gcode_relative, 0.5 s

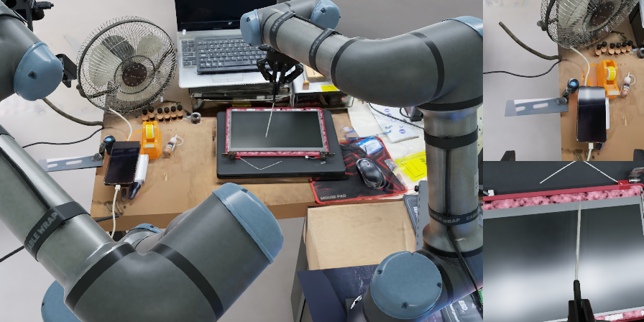R 628 -134 157, -16 13 -98, 16 98 10, 7. L 374 367 413, 46 -1 -89, -1 -100 1, 88. Camera -391 25 1032, 66 -4 -75, -6 -100 0

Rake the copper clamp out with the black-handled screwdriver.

T1 G91 G1 X17.2 Y-139.3 Z57.1 A-5.8 B-17.1 C-4.8 S0.1
